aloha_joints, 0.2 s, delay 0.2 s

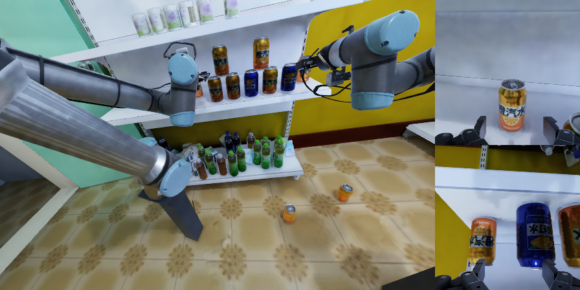R joints 126 -80 123 -202 -102 5, 478 -49 825, 87 36 -34, -39 92 0, 74. L joints -108 -64 -151 8 134 -198, 354 423 837, 83 45 -32, 48 -88 0, 74. Camera -261 41 997, 70 37 -61, 34 -92 -17
[-1.882, -1.122, -2.627, 0.148, 2.331, -3.464, 0.84, 2.193, -1.397, 2.141, -3.529, -1.780, 0.080, 0.85]

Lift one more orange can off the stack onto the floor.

[-2.004, -1.132, -2.598, 0.055, 2.459, -3.566, 0.84, 2.304, -1.342, 2.071, -3.500, -1.921, 0.133, 0.84]
